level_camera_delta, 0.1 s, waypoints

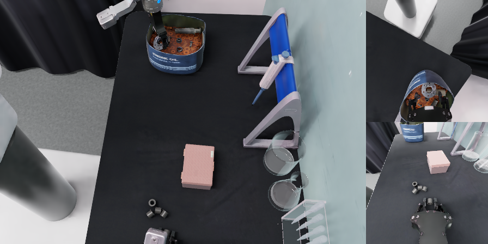R -47 871 135, 21 57 79, 97 0 -26, 28. L -75 762 732, 7 99 11, -42 -7 90, 69. Camera 888, 0 88 48, 100 0 0

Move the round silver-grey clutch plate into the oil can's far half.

R500500500501500500499 L499507502498499500501
